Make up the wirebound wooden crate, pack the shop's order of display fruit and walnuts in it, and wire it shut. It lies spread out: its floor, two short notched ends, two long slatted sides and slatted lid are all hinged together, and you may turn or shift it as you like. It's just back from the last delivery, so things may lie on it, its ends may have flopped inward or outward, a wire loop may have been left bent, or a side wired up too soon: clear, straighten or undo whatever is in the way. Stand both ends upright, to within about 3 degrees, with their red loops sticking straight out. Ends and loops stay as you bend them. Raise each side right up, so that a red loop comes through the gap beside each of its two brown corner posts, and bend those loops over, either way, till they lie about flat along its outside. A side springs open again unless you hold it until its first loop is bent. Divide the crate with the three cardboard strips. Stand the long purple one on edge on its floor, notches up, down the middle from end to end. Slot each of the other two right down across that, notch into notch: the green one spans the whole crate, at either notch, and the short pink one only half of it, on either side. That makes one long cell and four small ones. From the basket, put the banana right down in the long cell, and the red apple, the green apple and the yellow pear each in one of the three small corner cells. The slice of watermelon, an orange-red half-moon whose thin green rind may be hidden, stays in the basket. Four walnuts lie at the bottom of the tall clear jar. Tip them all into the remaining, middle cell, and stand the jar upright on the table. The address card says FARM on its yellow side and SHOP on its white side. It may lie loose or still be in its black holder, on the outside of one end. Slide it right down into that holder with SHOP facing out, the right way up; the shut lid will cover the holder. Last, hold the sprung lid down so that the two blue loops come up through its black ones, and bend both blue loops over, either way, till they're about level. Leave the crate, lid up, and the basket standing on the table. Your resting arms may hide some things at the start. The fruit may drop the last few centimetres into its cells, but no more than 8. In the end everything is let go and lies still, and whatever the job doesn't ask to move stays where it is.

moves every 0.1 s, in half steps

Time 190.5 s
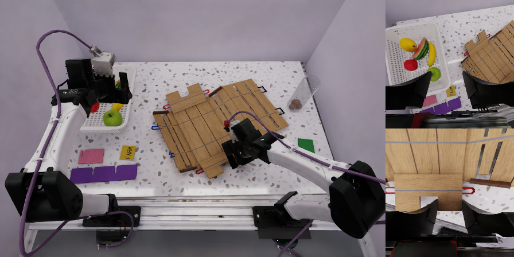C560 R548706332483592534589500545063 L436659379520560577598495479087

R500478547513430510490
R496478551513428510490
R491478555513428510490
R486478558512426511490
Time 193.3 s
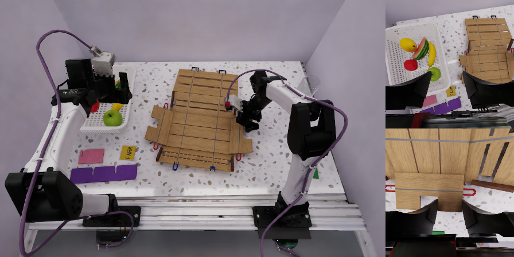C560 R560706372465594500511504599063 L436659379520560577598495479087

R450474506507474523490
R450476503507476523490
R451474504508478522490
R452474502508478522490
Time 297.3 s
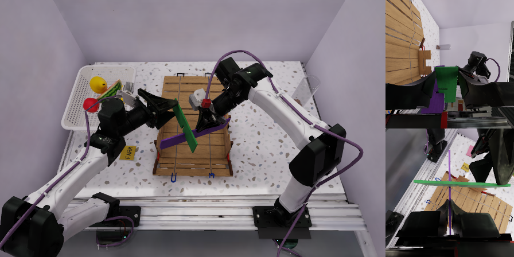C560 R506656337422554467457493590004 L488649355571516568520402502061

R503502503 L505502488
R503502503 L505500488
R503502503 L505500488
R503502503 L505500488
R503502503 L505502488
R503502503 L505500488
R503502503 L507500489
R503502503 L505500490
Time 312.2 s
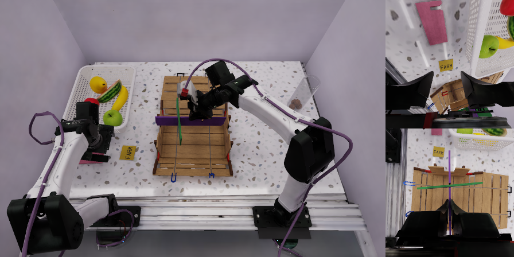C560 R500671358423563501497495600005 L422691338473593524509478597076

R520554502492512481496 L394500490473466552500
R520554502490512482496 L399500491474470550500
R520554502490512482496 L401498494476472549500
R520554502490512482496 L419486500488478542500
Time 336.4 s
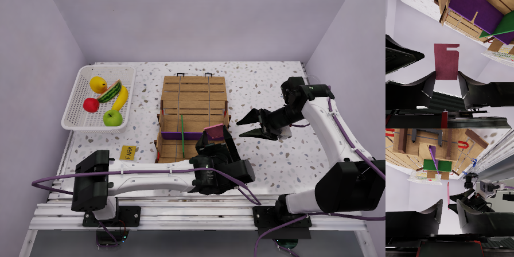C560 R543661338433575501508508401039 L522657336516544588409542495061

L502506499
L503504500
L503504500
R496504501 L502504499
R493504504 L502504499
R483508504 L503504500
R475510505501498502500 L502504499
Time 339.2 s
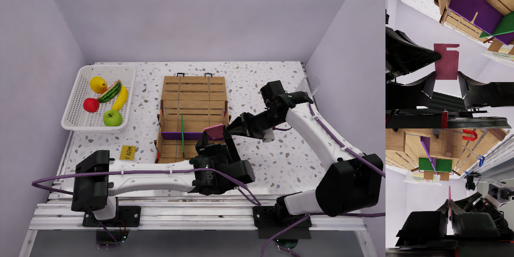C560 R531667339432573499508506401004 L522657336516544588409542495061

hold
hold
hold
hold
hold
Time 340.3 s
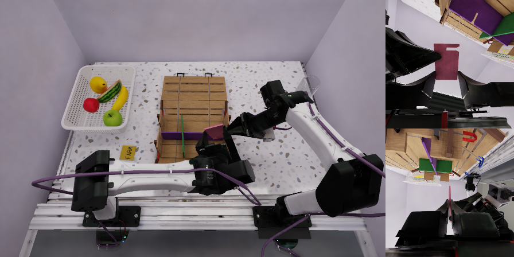C560 R531667339433575499509507401004 L522657336516544588410542495061

L502502499500500503524
L502502499500500503524
L500500500500500503521
L496498501
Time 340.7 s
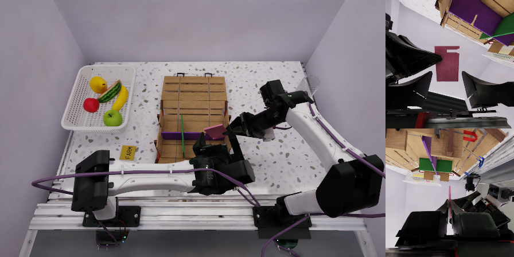C560 R531666338434575500509508401004 L523658336517546587409541497084

L494496502
L494496502503494497500
L494496502503494497500
L494494502503494497500
L494494502503494497500
L493494501503494497500
L492492499503494497500
L490486488503494497500
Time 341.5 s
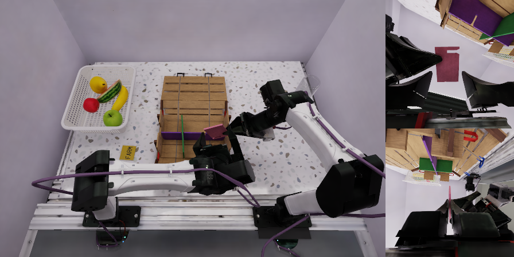C560 R531666339433575500509508401004 L523658336517546587408540497084

L487480475503494497500
L482472463502490493500
L475462455500486487500
L463460468496478477500
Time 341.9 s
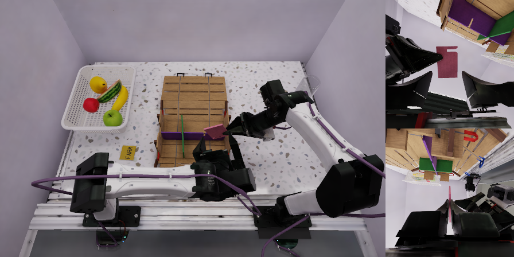C560 R531666339433575500509508401004 L523657330518549586408540497084

L450464482493470470500
L438476497488464463500
L434478506485460458500
L434478511483458452500
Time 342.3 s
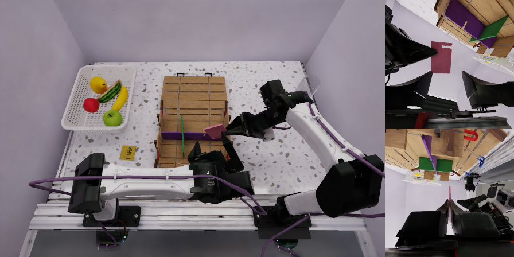C560 R530666339433574500509508401004 L517656328514553584415549483084

L436478514480456449500
L434482521479454447500
L434484521479454447500
R500502500502498499496 L436486517482454447500
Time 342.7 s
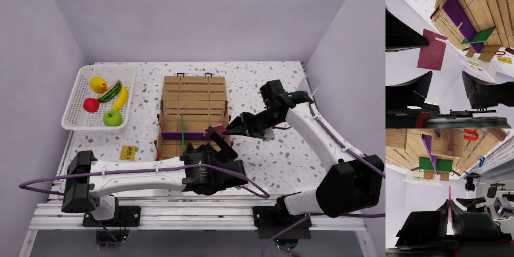C560 R530666339433574500509508401004 L510656330511559580431562464084

R498504501503496497496 L438488516482454447500
R495504504509490492496 L439490515482454447500
R492504509514484486496 L440494516482454447500
R490506516520476478496 L439496515483454449500
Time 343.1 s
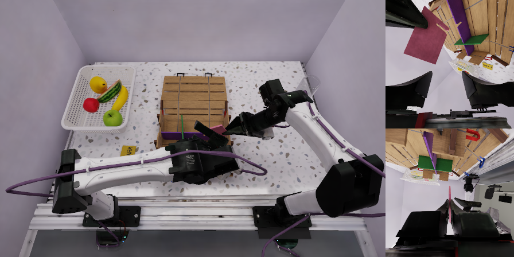C560 R529665339434575500514512402004 L503654333511564576454571447084

R488510520527470470496 L439500515484454450500
R493518519529468466496 L438506513483454452500
R496522517530466461496 L441508513483454452500
R499522517531466459496 L442508512483454452500
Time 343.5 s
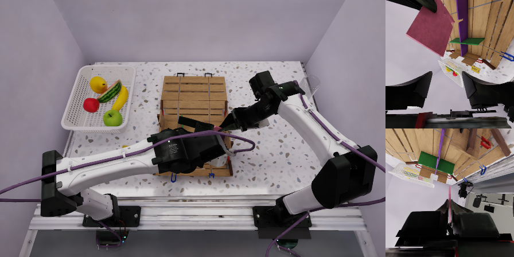C560 R526665341442582502532524408004 L495654335512568572479573435084

R500520521531464459496 L445508512484454450500
R502522521531464459496 L448508513484454450500
R502522521529464457496 L449508514486454449500
R504524520529464457496 L453506516487454448500
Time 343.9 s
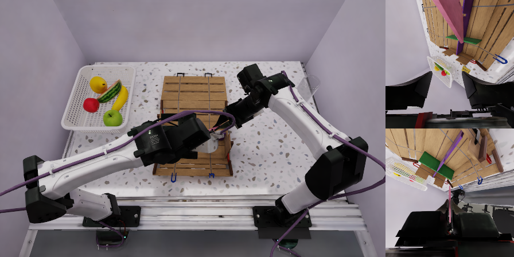C560 R523666344454589505552531420004 L486655337513572569506569427084

R504520520531462456496 L458506515486454446500
R505520522531462456496 L459504516488454445500
R505520525531462456496 L462504517488454445500
R506520526531462456496 L462504517489454447500
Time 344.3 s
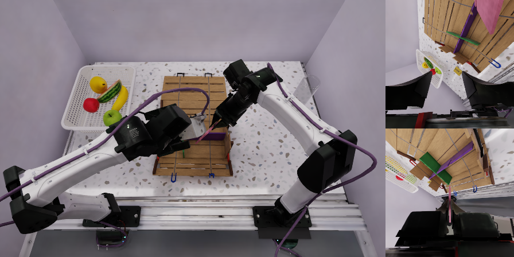C560 R521667346466593510571533437004 L478656339515573566533559427084

R506520526531462456496 L463504515489454447500
R508518528531462456496 L464504517491456445500
R508516528532462457496 L464504517489456444500
R507514530532462457496 L464502520491456442500
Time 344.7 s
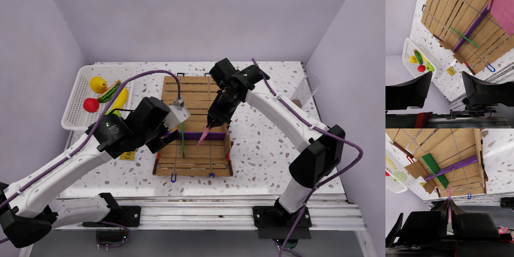C560 R518668348476596517586529457004 L470657341519573566558546433084

R507514530532462455496 L468500521491456442500
R506512535532462455496 L471502522492458444500
R506510535534464453496 L471502522492460444500
R508512535532466455496 L471502522492462444500
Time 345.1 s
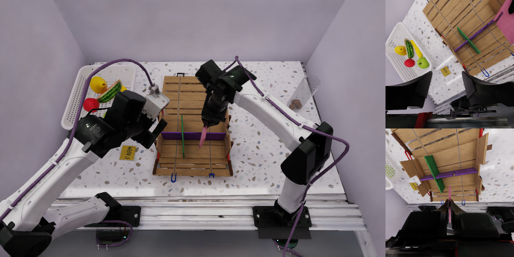C560 R516669350486596526596519479004 L462658343522572566578528444084

R510512533532468457496 L471498522493462445500
R511518532527474461496 L481496521496468451500
R509524532525480468496 L488496520497472456500
R507530530521488475496 L499496517499480467500
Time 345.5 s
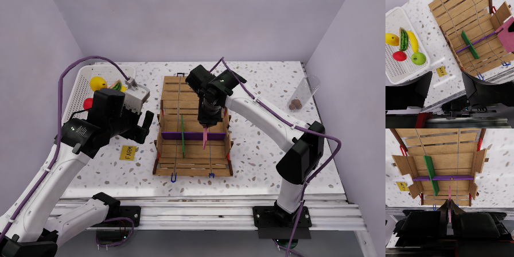C560 R515671351494594533600508495004 L456658344525569568589511456084

R506534529517494483496 L504496515499486474500
R509536524513500484496 L509494514500490482500
R508530522511502488496 L506496513501490486500
R505524522512502490496 L503496513501490489500
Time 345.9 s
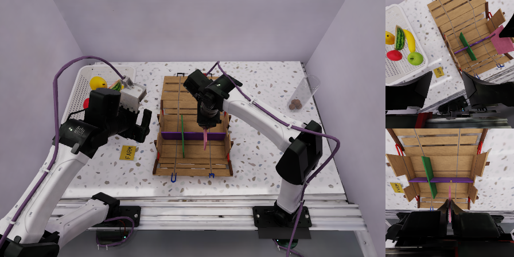C560 R515674352496594535600505497004 L457658344528568567590505457084

R504526520511502491496 L500496513502490490500
R505526519511502491496 L500496513501490492500
R507522518511502491496 L500496513501488492500
R507518518511502491496 L500496513501490492500
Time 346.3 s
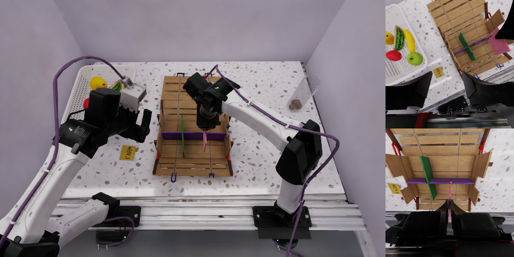C560 R515678352496594535600505498004 L457658344529568567590505457084

R507510518511504491496 L500496513501488492500
R507506518511504491496 L500496513502490493500
R507504518511504491496 L499496514502490493500
R507504518511504491496 L499496514502490493500
R507504518511504491496 L499496514502490493500
R507504518511504491496 L499496514502490493500
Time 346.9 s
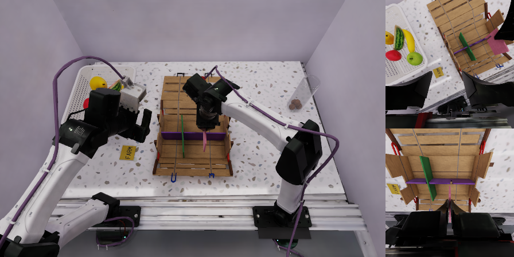C560 R515678352497594535600504498004 L457658344529568567590504457084

R509504516511504491496 L499496514502490493500
R507504515509504492496 L500496513502490493500
R506506513506504495496 L501498510500492494500
R506506510503502495496 L500502506500494497500
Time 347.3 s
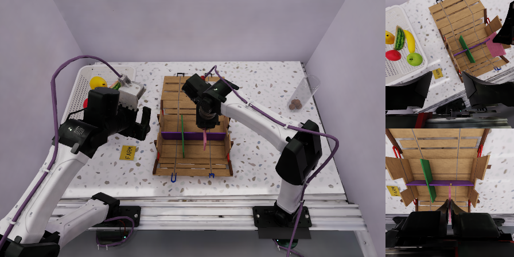C560 R515678353498592538600503498004 L458657346529566569591502460084

R506506508503502495496 L498504504
R506506508503502495496 L497504503
R506508508503502495496 L497504503
R506506508 L497502503
R506508508 L497502503
R507508505 L497502503
R507508505 L497502503
R507508505 L497502503
R507508505 L497502503
R507506505
R507506505
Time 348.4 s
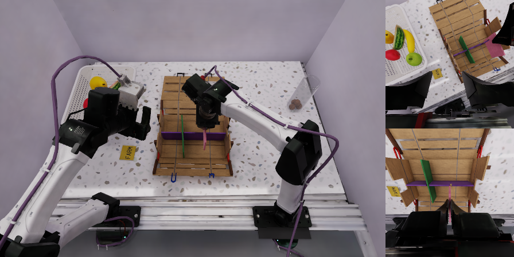C560 R515678353498592538600503498004 L458657346529567569592501460084

R507508505
R507508505
R507506505
R507506505
R507506505
R507508505
R507510505503502495496
R505514503503502495496
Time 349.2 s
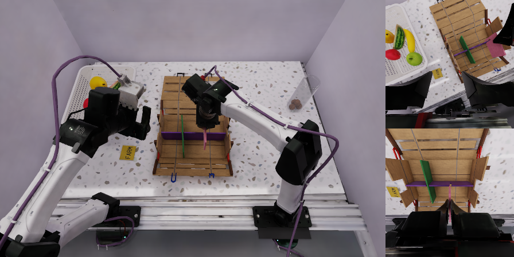C560 R515678353499592539600502498004 L457657346528567569592502461084

R504516502503502495496
R501518502505502496496
R503520503507502496496
R503526503506502498496
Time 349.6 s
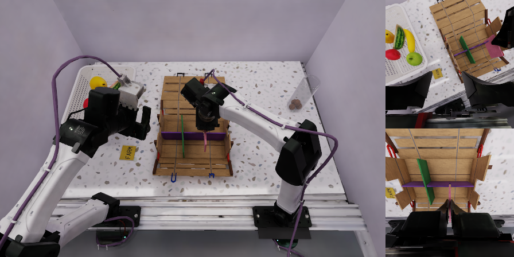C560 R516682353501592539600500498004 L457657346528567569592502461084

R502524506506502498496
R501514507507502499496
R499510508507502502496
R501510507506502500496
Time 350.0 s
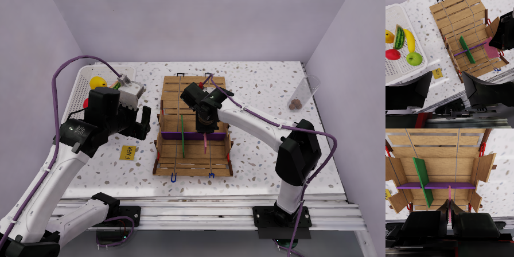C560 R516686353501592540600499498004 L457657346528567569592502461084

R501512507506502500496
R501508507506502500496
R502508506
R502502506
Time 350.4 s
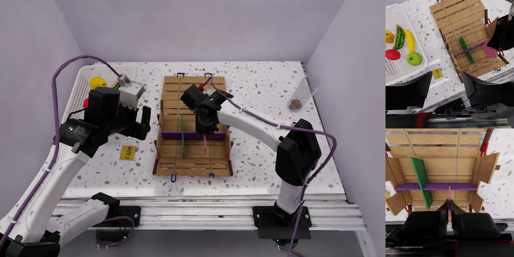C560 R516688353501592540600499498004 L457657346528567569592502461084

R502498506
R501494504
R501496504
R503496503
R504496505
R504496505
R504496505
R504496505
R504496505
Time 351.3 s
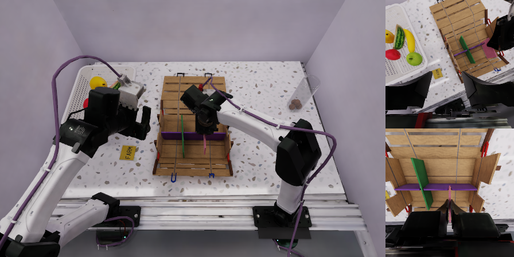C560 R515688353501591541600500498004 L457657346528567569592502461084

R503496503
R504496502
R503496500
hold
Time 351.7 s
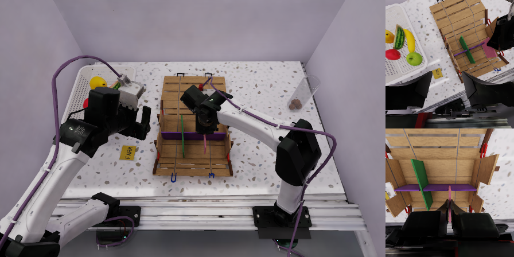C560 R516688353502591541600499498004 L457657346528567569592502461084

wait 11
R500498500
hold
R500504500
R500506500
R498512501
R497514503
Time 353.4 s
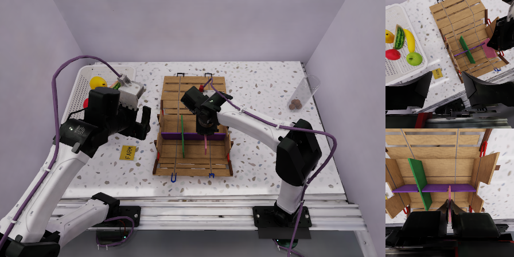C560 R516689353502591541600498498004 L457657346528567569592502461084

R495516504
R495518504
R494516505
R494516505
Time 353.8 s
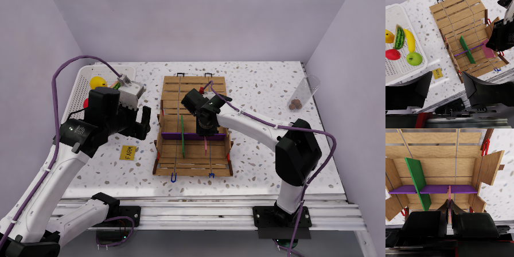C560 R516692353502591541600499498004 L457657346528567569592502461084

R494516505
R495516504
R495516504
R495510504
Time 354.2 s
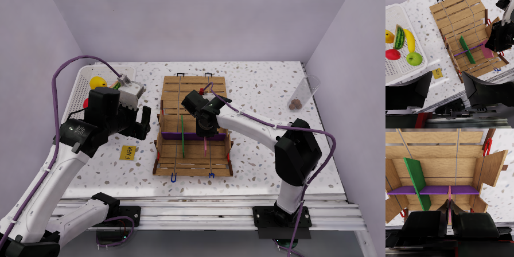C560 R516693353502591542600499498004 L457657346528567569592502461084

R495508504
R497506503
R497506503
R497508503
R497508503
R497508503
R498508501
R498508501
R498508501
R498506501
R498506501
R498506501
R498506501
R498506501
R498506501
R498506501
R498506501
R498506501
R500506500
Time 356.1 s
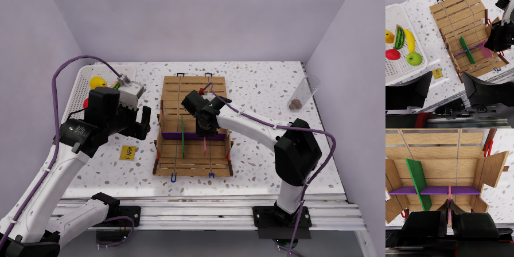C560 R516693353501591542600500498004 L457657346528567569592502461084

R500506500
R500506500
R500506500
R500506500
R500506500
R500508500
R500512500
R500520500
R502526499
R502534499
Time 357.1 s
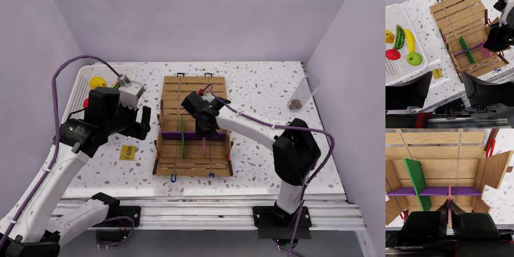C560 R516695354501591542600500498004 L457657346528567569592502461084

R500538497
R500532500
R500526500
R498516501
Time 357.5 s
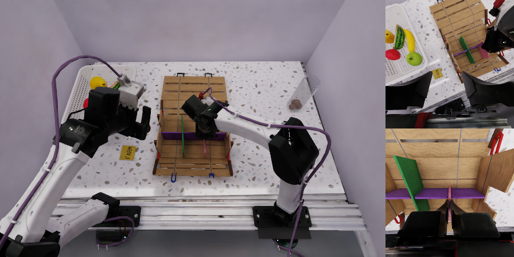C560 R516699353502591542600499498004 L457657346528567569592502461084

R498510501
R500508500500500500526 L502504496501504502500
R500508500500500500526 L504508492501508504500
R500504500500500500523 L509516482506518510460
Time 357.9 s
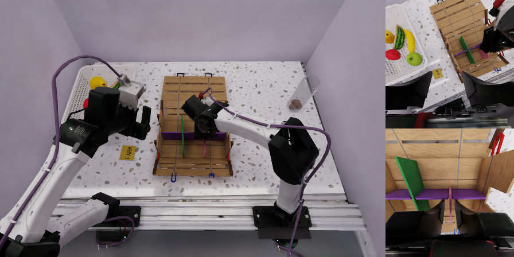C560 R515700354501591542600500498028 L457658346528567569592502460079

R502502499 L514526473510526515460
R502490496 L519536463514536522460
R502480496 L525538458519544526488
R503462497 L525538458522548529492
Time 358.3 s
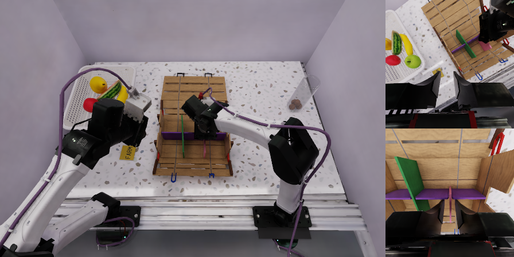C560 R516699354501591542600500498029 L460663340534566567584511447035

R504446499 L523542459524548529500
R518430509 L522540461526548531500
R536426514498500501500 L523540462527548529500
R561428522498500501500 L521536466526544528500
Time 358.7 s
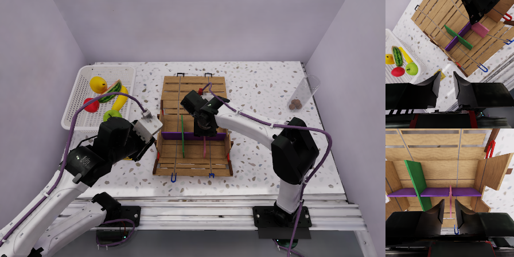C560 R516694355502591542600499497029 L463669333542563565567527431035

R578426531500500506500 L517532470526540525500
R581424534501498507500 L513528476524534522500
R576426535502494509511 L515528477522532520500
R572432533502490509511 L516530476522532520500
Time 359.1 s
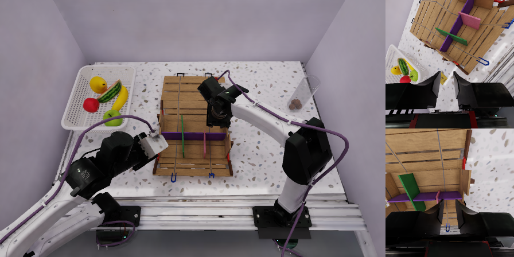C560 R529687362503591542600500493035 L466673328548560564551541424035

R567440530502490509508 L516528476521530519500
R561448532504490507500 L517536470522534520500
R554454533505490509500 L517538467528538521500
R533468527505488509500 L520542462531542521500
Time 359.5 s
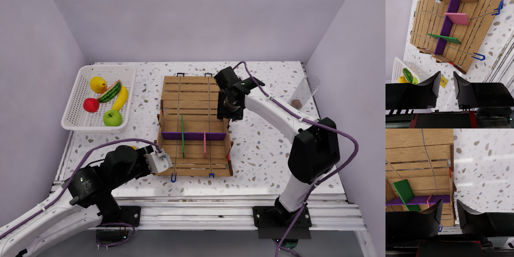C560 R539685367502591541600501493039 L469679323555558560533552421035

R518480524506490508500 L521544459532542523500
R501486520508490509500 L519542463534540521500
R493490516506490508500 L517542467534538519500
R495492512505492506500 L513544478530530517500
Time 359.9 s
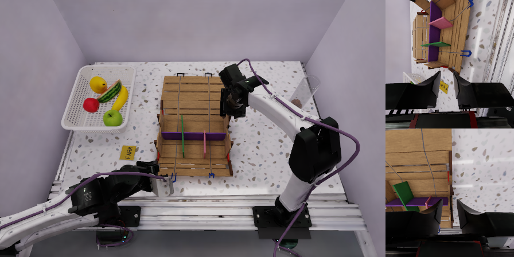C560 R540685369500590543600502495039 L473686316563555555510564424035

R498494507502494506500 L511542485524522513500
R501496504502496506500 L508530494518514509500
R503496503501496504500 L506526500514508504500
R503496503501496504500 L505520503511504501500
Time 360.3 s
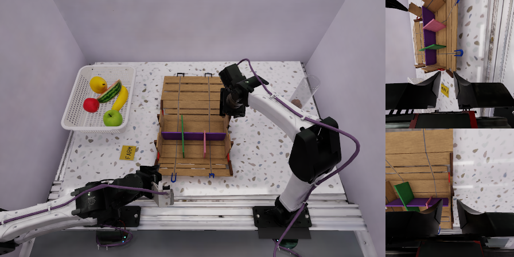C560 R540685370499590544600503496039 L474691314565554553501570428035

R501494502501496504500 L505524503508502501500
R501494502501496504500 L504524502506502500500
R501494502 L504522502
R503494500 L504520502
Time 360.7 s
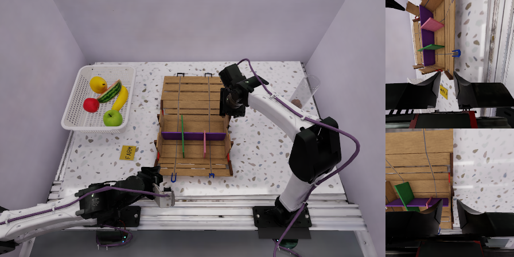C560 R540685370499590544600503496039 L474695315565553554500571430035

R503494500 L504520502
R503494500 L504516502
R503494500 L503514500
R503494500 L503512500
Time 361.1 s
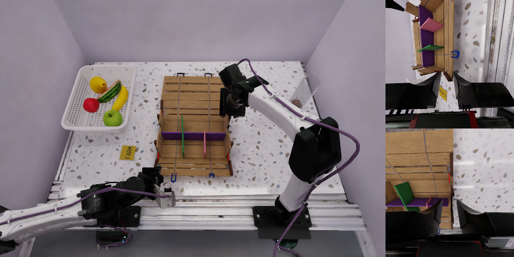C560 R540685370499590544600503496039 L475696315566552554501572430035

R503494500 L502512499
R501492502 L500512497
R498492501 L500512497
R497490500 L499512498
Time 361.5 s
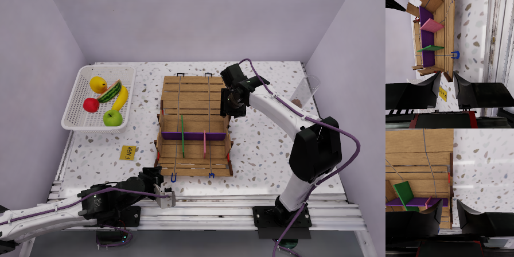C560 R540685370498590543600504497039 L475696315566551555502572430035

R497490500 L497512500
R499490498 L497512500501502507500
R500490500 L499512498501502507500
R500490500 L497512497500502506500
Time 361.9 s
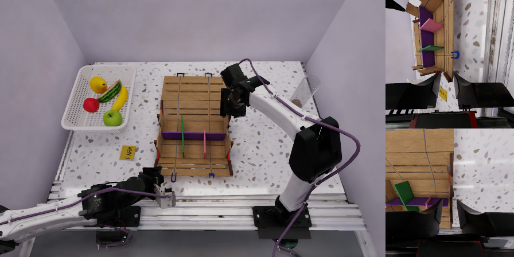C560 R540685370497590543600504498039 L475696315566552554501572431035

R500490500 L499510498
R500490500 L500508497
R500490500 L500508497
R500490500 L500508497
R500492500 L500508497
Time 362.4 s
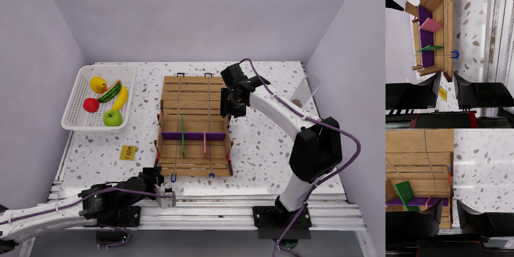C560 R540685370497590543600504498039 L475696315566552554501572430035

R500494500 L500508497
L499508498
L499508498
L499508498
L499508498
L499508498
L500508497
L500508497
L499508498
L499508498
L499508498
L499508498
R500504503 L499508498
R501508504 L500508497
